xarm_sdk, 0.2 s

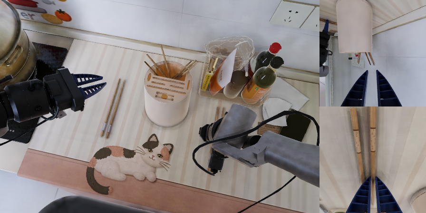R 418 -198 13, 21 0 -98, 0 100 0, 9. L 429 169 258, 64 -64 -42, 71 71 0, 17. Camera 143 -61 875, 37 8 -93, 21 -98 0
right.set_servo_cartesian([418.2, -198.1, 13.2, -179.8, 12.1, -179.8])
right.set_gripper_position(71)
left.set_servo_cartesian([429.2, 169.3, 258.2, 179.5, 65.2, 134.7])
left.set_gripper_position(141)

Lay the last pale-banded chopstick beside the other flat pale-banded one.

right.set_servo_cartesian([416.6, -198.5, 25.4, -179.9, 12.0, -179.9])
right.set_gripper_position(140)
left.set_gripper_position(137)
